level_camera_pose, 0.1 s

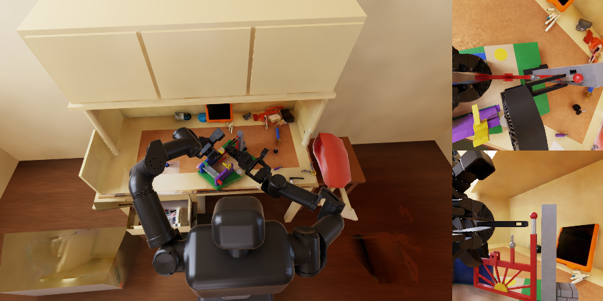R -6 1070 727, -74 -1 67, 0 100 0, 10. L -51 1143 724, 40 87 28, 58 0 -82, 7. Camera 1249, -1 83 55, 100 1 0
R499767432426499567500600500010 L487786431540587528558500418007

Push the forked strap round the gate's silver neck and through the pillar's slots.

R499768432426500567500600500000 L487786431540587528558500418000
